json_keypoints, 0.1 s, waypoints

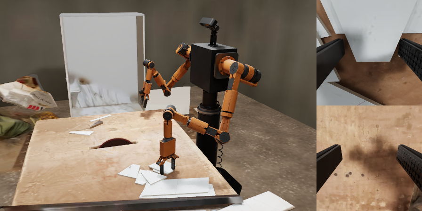R 366 -386 93, 23 3 -97, 1 -100 -3, 73. L 473 415 8, 0 0 -100, -94 -34 0, 70. Camera 980 1681 882, -32 -88 -34, -94 34 0
{"right": {"points": [337.8, -389.8, 209.5, 365.3, -339.8, 94.2, 366.3, -432.4, 91.6]}, "left": {"points": [473.6, 415.3, 127.6, 430.9, 400.0, 7.8, 515.3, 430.8, 7.4]}}

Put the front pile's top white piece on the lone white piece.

{"right": {"points": [337.7, -389.7, 209.6, 365.3, -339.8, 94.3, 366.3, -432.4, 91.7]}, "left": {"points": [475.5, 414.8, 133.4, 437.8, 401.3, 13.6, 511.6, 428.0, 13.1]}}
